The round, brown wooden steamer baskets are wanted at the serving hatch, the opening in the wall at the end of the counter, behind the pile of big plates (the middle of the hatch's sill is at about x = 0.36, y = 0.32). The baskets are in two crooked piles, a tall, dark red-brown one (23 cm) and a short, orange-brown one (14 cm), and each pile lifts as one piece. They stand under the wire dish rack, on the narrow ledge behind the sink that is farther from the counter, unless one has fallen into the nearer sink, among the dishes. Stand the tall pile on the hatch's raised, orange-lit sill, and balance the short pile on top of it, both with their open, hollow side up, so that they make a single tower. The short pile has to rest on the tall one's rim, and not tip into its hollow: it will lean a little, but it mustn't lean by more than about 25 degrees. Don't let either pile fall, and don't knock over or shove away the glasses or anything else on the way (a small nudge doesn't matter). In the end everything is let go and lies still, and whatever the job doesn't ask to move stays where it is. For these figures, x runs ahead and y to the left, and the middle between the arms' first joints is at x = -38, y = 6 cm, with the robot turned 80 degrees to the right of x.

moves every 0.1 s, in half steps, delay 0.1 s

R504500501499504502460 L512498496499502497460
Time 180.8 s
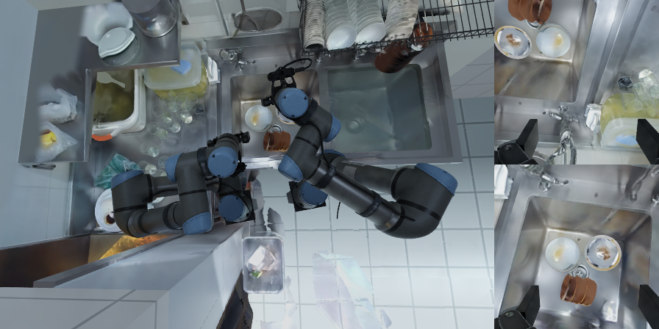C579 R511722352493588548598498519087 L463719313490587547402499481088

R506500502501508504460 L522496491499504496460
R507500505500510506460 L532494488498506493460
R507500505500510506473 L532494488498506493470
R509500505500510506489 L532494488498504495485
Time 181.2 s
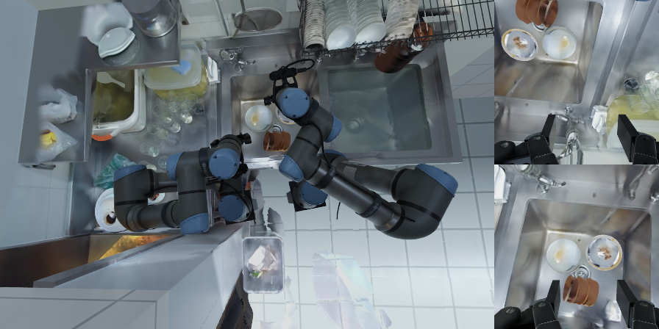C579 R512721352492587548599501515050 L467718312493588547401502483053

R507500505501510504500 L534492489498504495500
R507500505501510504500 L532492488498504495500
R507500505501510504500 L527494490498506493500
R508500503501510504500 L526492488498506495500
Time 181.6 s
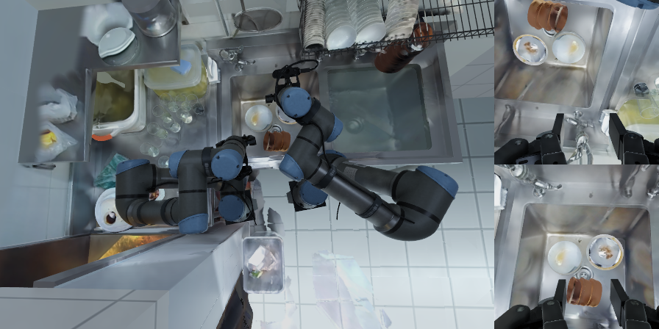C579 R513721353493587548600504508042 L473717310498589546401505486043

R508500503500510506500 L524488485498506495500
R509498503500510506500 L526484482496506494500
R509500505500510506500 L526486482496506494500
R509500505501510504500 L523486483496506494500
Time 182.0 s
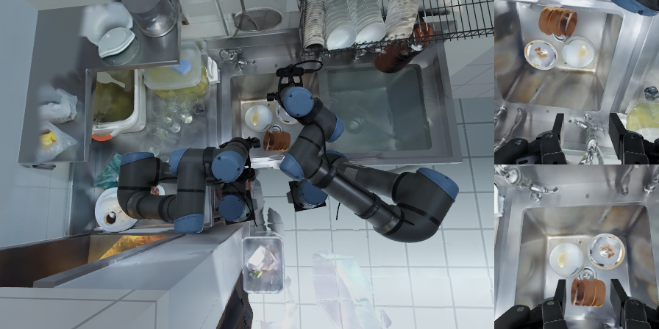C579 R514721354492587549600507502042 L477715307503590544401508489043

R509500505501510504500 L528484482498506495500
R509500503501512504500 L528484482498508495500
R508500503501510504500 L522486485498506495500
R508500503501510504500 L513482488497508497500
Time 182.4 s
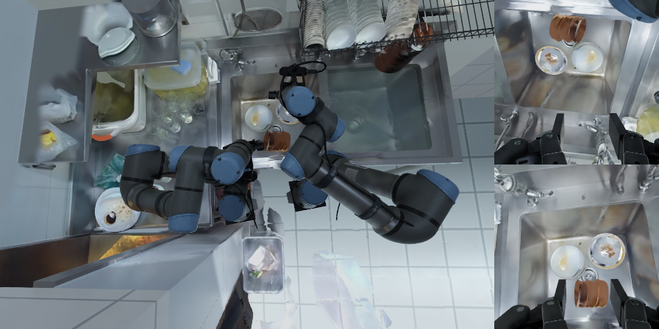C579 R516721354493587550599510496042 L481712304507590542401511493043

R507500505500508506500 L507476487497508497500
R509500505500510506500 L505470487496510499500
R509500503500512506500 L505470485494510498500
R509500503501512504500 L504470484494510498500
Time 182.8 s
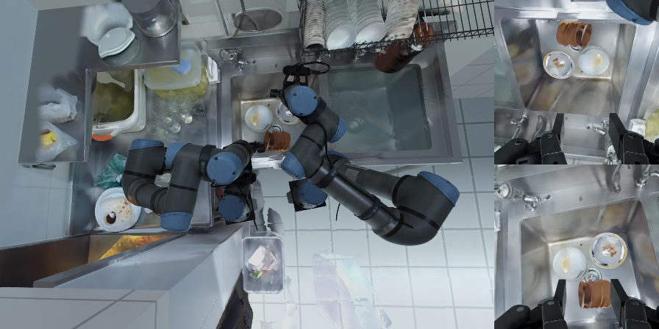C579 R517721355493586550599514490042 L483708302511591540401513498043

R509500503500512506500 L504470484497512497500
R511500506500510506500 L505470485497510497500
R509500503500510506500 L496470492496510499500
R509500503501510504500 L488472498497506501500
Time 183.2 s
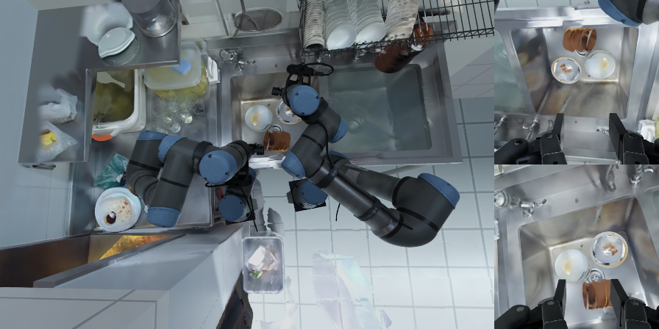C579 R519721356493586550597517483042 L483703299515592537401515505043

R508500503501512504500 L481472500499506502500
R509500503501512504500 L483472500498506499500
R509500503500510506500 L482472502498506499500
R509500503500510506500 L480472501497506501500
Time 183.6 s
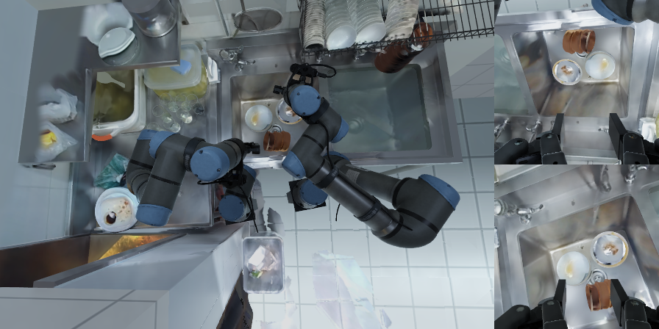C579 R520721356494586551595520477042 L480698299516592535401514508043

R509500503500510506500 L481472500497506501500
R508500503501510504500 L485478499
R509500503501508504500 L484480503500504500500
R508500503501510504500 L481480506
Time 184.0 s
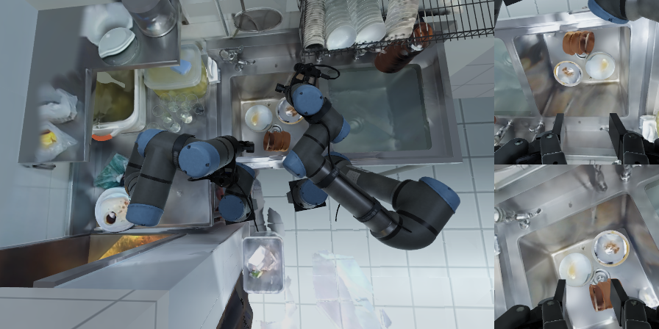C579 R522721357494586551593524471042 L477694299517593533402514511043

R509500503501510504500 L476478508499504502500
R508500503501510504500 L476478506
R509500503500510506500 L480478508
R509500503500510506500 L476478508500502500500
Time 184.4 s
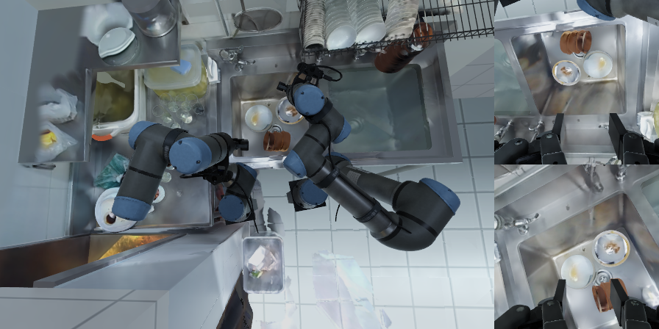C579 R523721357495585552590526466042 L473690300517593533402513513043

R509500503500510506500 L478478507499504502500
R508500503501508504500 L481480506
R508500503501510504500 L483480507
R508500503501510504500 L480482508501502503500
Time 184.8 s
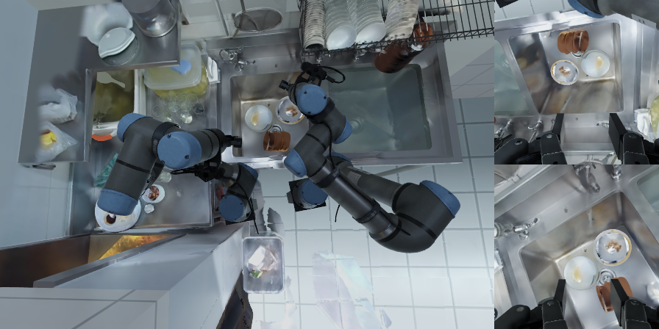C579 R525721358495585552587530461042 L469686302517593532402513515043

R509500503501510504500 L478480509
R509500503500510506500 L478480509501504503500
R509500503500510506500 L477478511501504503500
R508500503500510506500 L477478511501504504500
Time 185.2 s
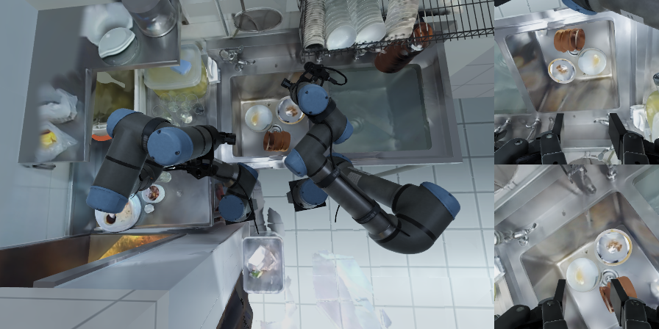C579 R526721358495585553583532455042 L464683304516593533402511516043

R508500503501510504500 L479478512501504504500
R508500503501510504500 L482482508
R509500503502510505500 L483482507503504503500
R509500503502510505500 L483480507504506506500
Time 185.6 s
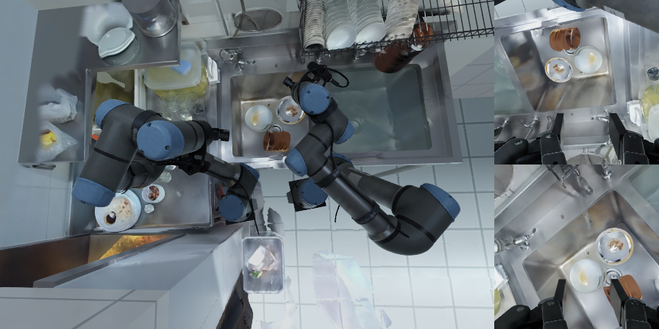C579 R527721359496585553579535451042 L461679305515593533402509518043

R509498503502510507500 L480476510506508508500
R509498503500512506500 L480476510503508510500
R510500501500512506500 L480476510503508510500
R510500501500512506500 L480476510503508510500
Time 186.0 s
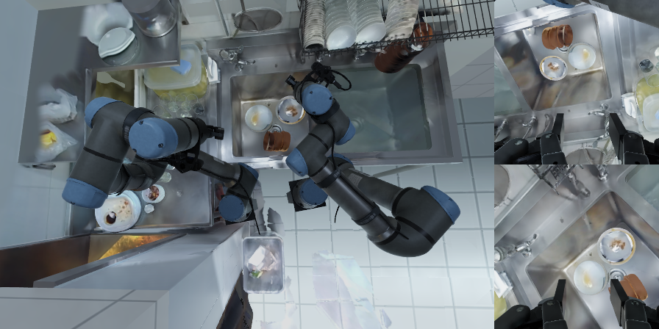C579 R529720359496584554575539446042 L457675307512593534403504523043

R511500504500510506500 L480476510504510508500
R508500503501506504500 L489484507502506505500
R508500503501508504500 L489484507501506503500
R508500503501510504500 L487482506501506504500
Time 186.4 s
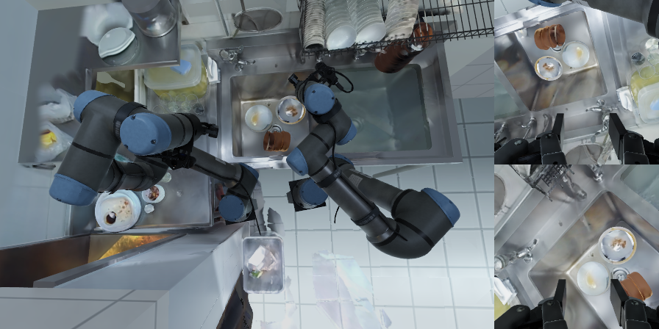C579 R531720360496584554570541442042 L453672309509593535404499527043

R511500504502514507500 L482474508502510507500
R511500504502512507500 L482474508502510507500
R512500502502512507500 L482474508502512505500
R512498502500512506500 L482476508502512505500
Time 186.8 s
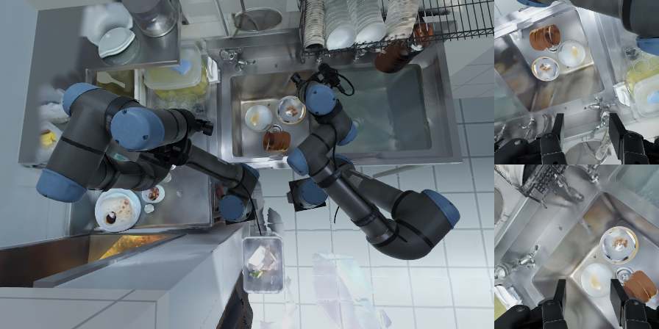C579 R532720360497583555564544437042 L450667310508593536405496532043

R508500501501508504500 L488484504502508505500
R509500503500510506500 L489482507502508505500
R509498503502512507500 L488478509502510505500
R514498503501516509500 L485472512502514505500
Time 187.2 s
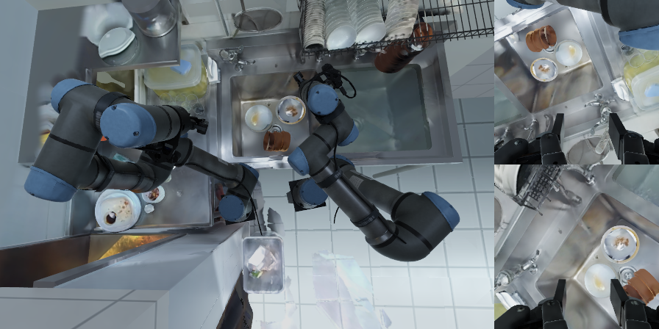C579 R534720360497583556558546433042 L447664311508593536408493538043

R514498503501516509500 L488472510504514506500
R514500503501516509500 L488474510504514506500
R514500503501516509500 L487476512503516503500
R516500504501516509500 L486478514502516501500
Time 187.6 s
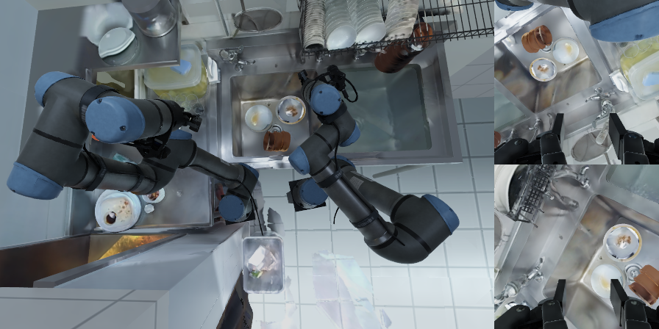C579 R536720361498583556549550428042 L444659313508592537412489546043

R518498504502518511500 L486476516503518499500
R516500504502518511500 L486476516503518499500
R512500502502512507500 L490484511503512499500
R512500502502512507500 L489488513500508494500
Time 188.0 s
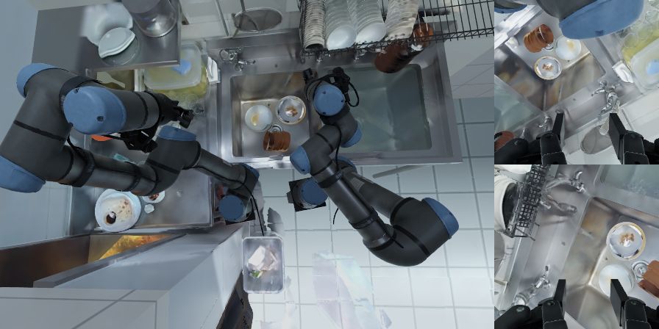C579 R539720361499582557538554424042 L441655316512592537417489555043

R514498503502514507500 L486492516500508489500
R516498502502518511500 L477490522497510484500
R516498502501516509500 L480490520499510485500
R513500500501514509500 L483492517498508487500
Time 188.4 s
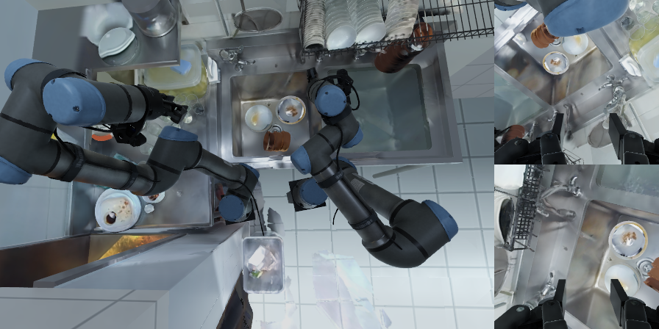C579 R542720362500581558528556422042 L438654319521591536420495559043

R512500502502514507500 L487492519500508487500
R514500503501514509500 L486492521501506485500
R516498504501516509500 L483492524504506484500
R515500501501516509500 L483492524504504484500
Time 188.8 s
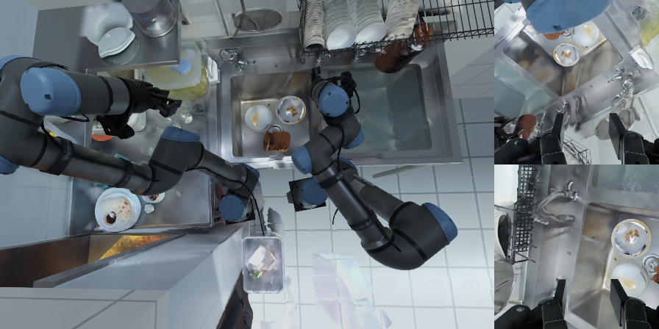C579 R544719362501581559518558420042 L435652323530589535422502563043

R512498502501514509500 L480494525502504484500
R515498501503514510500 L484492526502504484500
R515498501503514510500 L487494525504504484500
R515500501504514508500 L486492527505502485500
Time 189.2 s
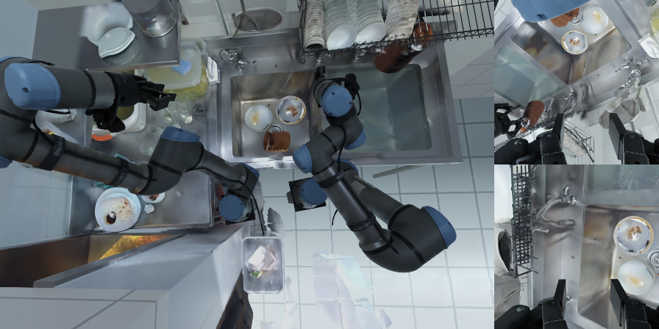C579 R546719362501580560507559420042 L432651327540584535424509565043

R515500501502514507500 L484494528504502484500
R515500501501514509500 L482494527504502484500
R510500501500510506500 L487496519502502488500
R510498501502510507500 L489496519502500488500
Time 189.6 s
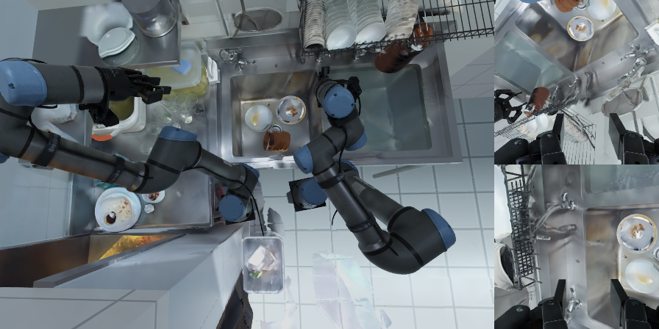C579 R549719362503580560497560420042 L429650332548579537426515566043

R510500501502512507500 L486496522502500488500
R513498500503514510500 L482498527504498484500
R513500500502512507500 L484498526505500487500
R511498500502510507500 L487498523503500486500
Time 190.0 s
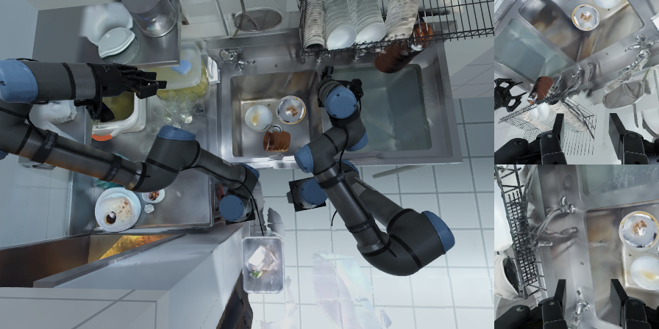C579 R551719362503579561489561421042 L426650336555575538427520566043

R510500501501510504500 L489496519503500491500
R508500501501508504500 L490496516501500490500
R504500501 L491498514503498492500
L491500514503498492500
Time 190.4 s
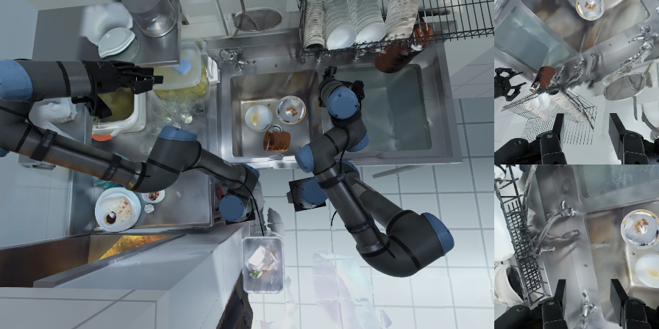C579 R552719363504579561483561423042 L424649339559570539429523566043

L491500514502498494500
L492498512502500494500
L492498512500500494500
L492500512500500494500
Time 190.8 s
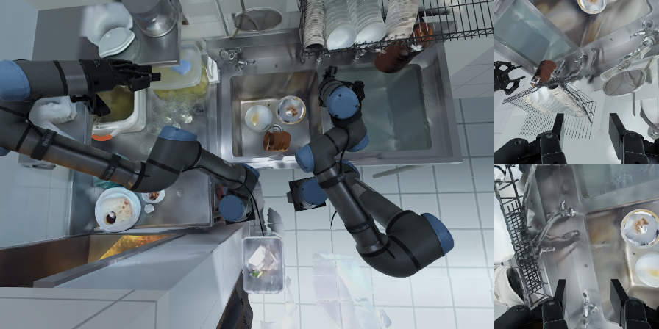C579 R552719363504579561483561423042 L422649341562567541429525566043

L495498509502498494500
L495500509
L495498507501498496500
L497500508
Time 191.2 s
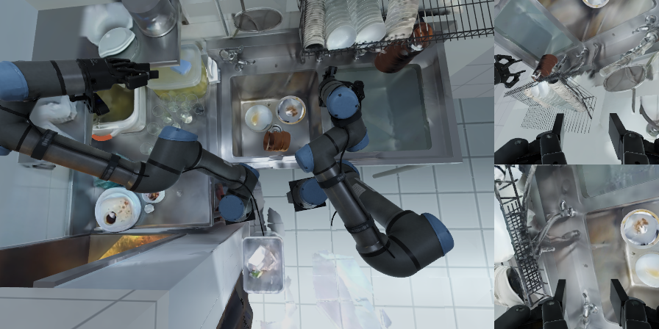C579 R552719363504579561482561423042 L421649343564565542429527566043

L497498508501500496500
L497500508
L496500505501500496500
L497500503
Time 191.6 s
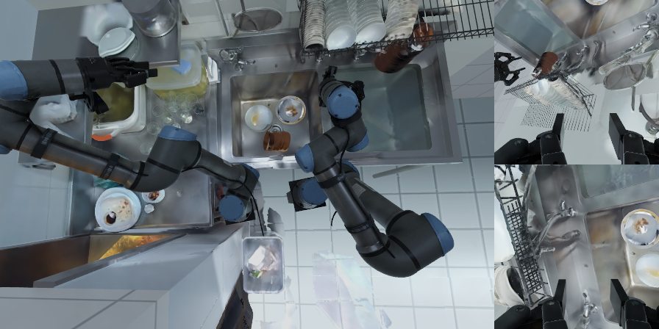C579 R552719363504579561482561423042 L420649344565564542430528566043

L496500505
L499498504501500498500
L498498506
L498498506501500496500
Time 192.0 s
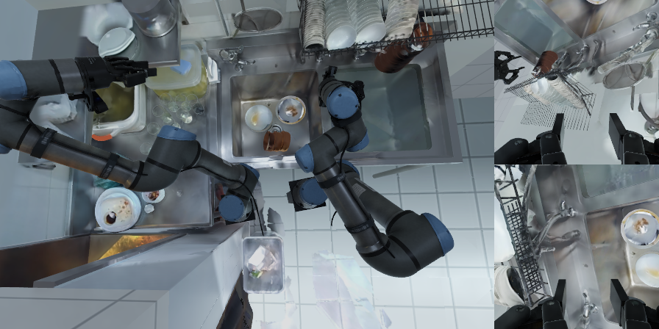C579 R552719363504579561482561423042 L420649345565563542430529565043

L498498506
L496500505501498496500
L499500504
L497500503
